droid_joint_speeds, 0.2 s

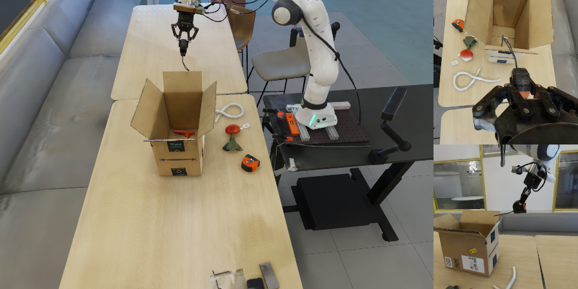R joints -19 27 -11 -73 34 94 58, 666 -191 425, 17 47 -87, 99 -5 16, 36. Camera 578 1097 1104, -4 -67 -74, -100 6 0

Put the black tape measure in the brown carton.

[0.27, -0.18, 0.01, -0.22, -0.18, 0.17, 0.31, 0.99]
